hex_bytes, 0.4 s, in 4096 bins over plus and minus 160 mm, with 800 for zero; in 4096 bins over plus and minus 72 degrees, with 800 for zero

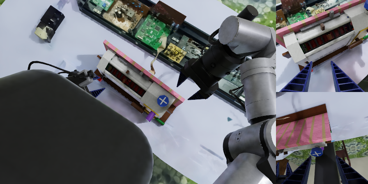R 156 766 141, -33 91 -26, 63 1 -78, 55. L -138 833 183, 68 64 36, 43 4 -90, 44. Camera 989, 0 98 18, 100 0 0

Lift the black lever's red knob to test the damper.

657B037B195B7D5A9D75049266C967968649607939
